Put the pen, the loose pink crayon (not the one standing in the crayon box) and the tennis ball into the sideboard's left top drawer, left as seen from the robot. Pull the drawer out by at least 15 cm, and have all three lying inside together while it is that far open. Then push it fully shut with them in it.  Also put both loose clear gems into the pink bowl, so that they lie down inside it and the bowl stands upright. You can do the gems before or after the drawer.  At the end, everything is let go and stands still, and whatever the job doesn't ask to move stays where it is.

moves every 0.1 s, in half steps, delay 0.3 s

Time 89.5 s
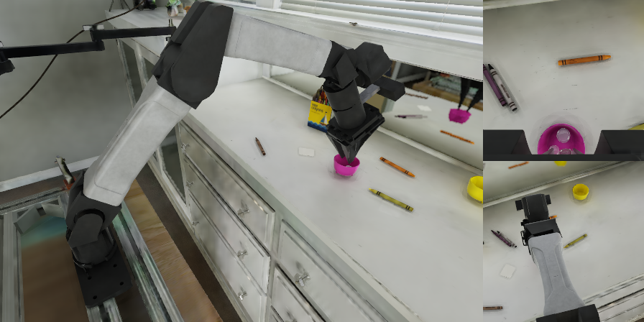C535 R562588384551583522540500408022

R436418471500500497532
R418398462505500490524
R422402464505500488523
R443418473505500488507
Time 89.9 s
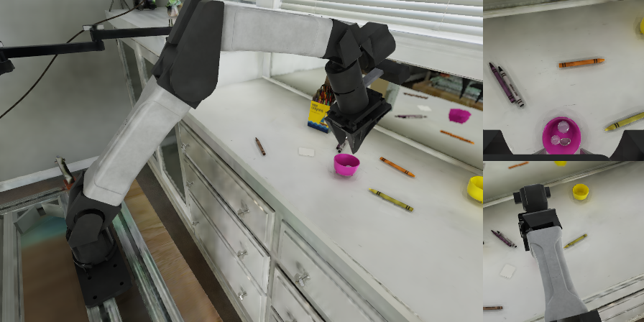C535 R558582382548585521540500408051

R466454485503500492506
R477482488
R484492490
R486488493
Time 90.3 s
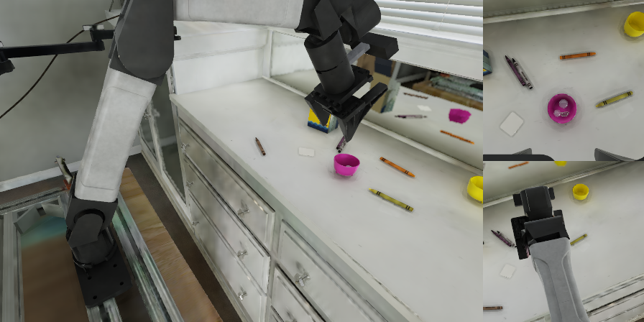C535 R549570378552582523540500408075

R489486493
R488486492
R490482495
R495478497
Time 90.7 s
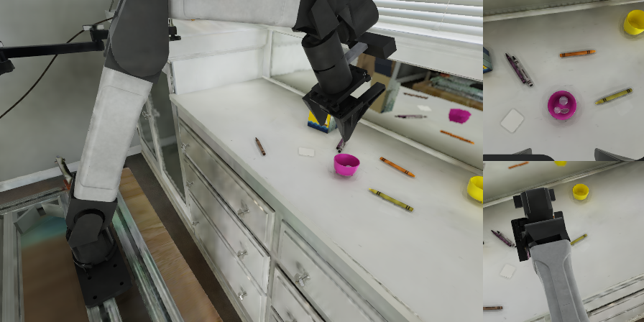C535 R548571378551583523540500408075

R499482498
R499494498
R500504500
R499508498
